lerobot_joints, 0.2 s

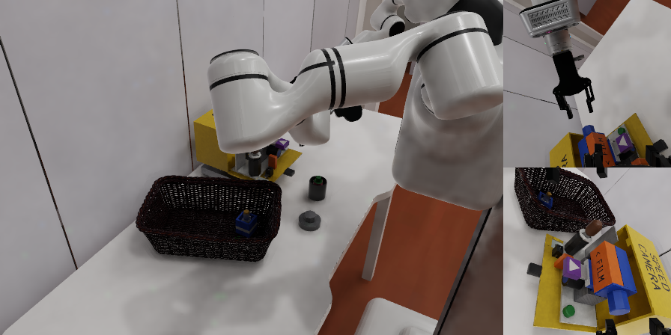R joints 62 58 -27 89 -94 -44 -44, 413 -189 173, 55 60 -58, 76 -7 65, 43. L joints -55 -67 -12 -124 12 29 159, 313 -22 218, 40 -72 -57, -58 28 -77, 56. Camera -50 783 731, 42 -70 -58, -86 -51 0
{"right_j1.pos": 62.3, "right_j2.pos": 58.1, "right_j3.pos": -27.1, "right_j4.pos": 89.3, "right_j5.pos": -94.4, "right_j6.pos": -43.8, "right_j7.pos": -44.2, "right_grip.pos": 70, "left_j1.pos": -55.2, "left_j2.pos": -66.7, "left_j3.pos": -12.4, "left_j4.pos": -123.6, "left_j5.pos": 12.0, "left_j6.pos": 28.6, "left_j7.pos": 159.0, "left_grip.pos": 90}

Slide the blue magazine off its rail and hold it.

{"right_j1.pos": 60.5, "right_j2.pos": 60.2, "right_j3.pos": -26.3, "right_j4.pos": 87.6, "right_j5.pos": -93.8, "right_j6.pos": -45.0, "right_j7.pos": -47.2, "right_grip.pos": 71, "left_j1.pos": -55.2, "left_j2.pos": -66.7, "left_j3.pos": -12.4, "left_j4.pos": -123.6, "left_j5.pos": 12.0, "left_j6.pos": 28.6, "left_j7.pos": 159.0, "left_grip.pos": 90}
